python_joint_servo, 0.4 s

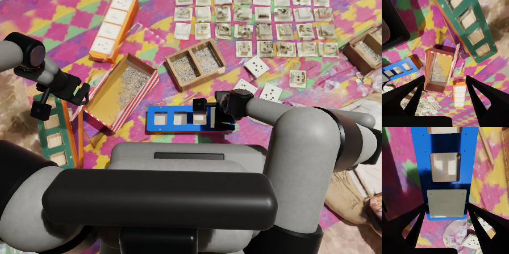R joints -24 44 -68 -107 -18 48 -42, 319 -105 62, 0 13 -99, 100 -1 0, 89. L joints -84 59 -110 -86 -91 -43 6, 314 347 240, 0 0 -100, 35 94 0, 89. Camera -10 -31 986, 30 3 -95, 2 -100 -3
right.servo_j([-0.412, 0.770, -1.188, -1.869, -0.306, 0.835, -0.741])
right.gripper.move(0.089)
left.servo_j([-1.458, 1.023, -1.923, -1.500, -1.591, -0.745, 0.102])
left.gripper.move(0.089)

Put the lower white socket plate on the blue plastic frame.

right.servo_j([-0.523, 0.829, -1.224, -1.979, -0.302, 0.877, -0.808])
right.gripper.move(0.090)
left.gripper.move(0.090)
